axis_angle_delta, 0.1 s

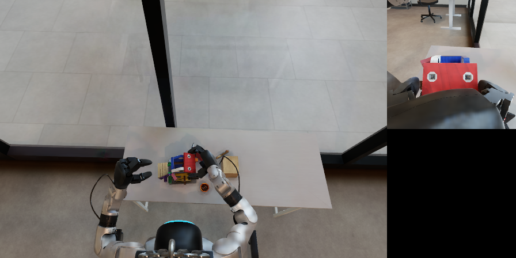R 353 -27 156, -6 91 -42, 100 6 0, 90, tips -24 31 129, -30 133 124, -51 43 53. L 280 117 307, 32 -92 -21, 28 -12 95, 63, tips 22 41 129, 20 109 127, 47 33 51. Camera 31 -30 1110, 45 -1 -89, 0 -100 2

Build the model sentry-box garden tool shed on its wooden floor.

right position: 0.0 0.0 0.0; gripper: 9.7; thumb: 0.0 0.0 0.0; middle: 0.0 0.0 0.0
left position: 0.0 0.0 0.0; rotation: -0.51 0.77 0.39 0.1; gripper: 6.9; thumb: 0.0 0.1 0.0; index: 0.0 -0.1 0.0
